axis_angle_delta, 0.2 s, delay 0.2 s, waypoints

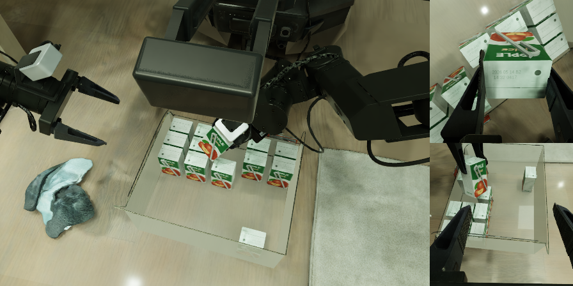R 288 -205 322, -3 91 -41, 100 3 0, 80. L 196 -14 200, 16 -49 -85, -53 -78 35, 50. Camera 556 42 768, -50 -11 -86, -21 98 0

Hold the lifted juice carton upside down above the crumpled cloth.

right position: -0.1 5.1 -2.0; rotation: 0.65 0.11 -0.75 0.5; gripper: 8.0
left position: 4.9 1.1 3.0; rotation: -0.67 -0.52 -0.52 50.7; gripper: 3.5
